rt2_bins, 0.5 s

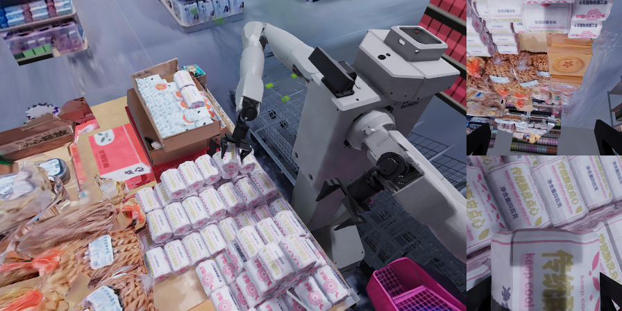R 380 -175 239, 47 37 -80, 88 -29 38, 81. L 285 315 522, 61 -6 -79, -3 99 -11, 89. Camera 694 622 1297, -24 -59 -77, -93 37 1

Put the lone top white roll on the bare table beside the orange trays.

0 133 137 163 128 130 156 142 128 128 128 128 128 128 2
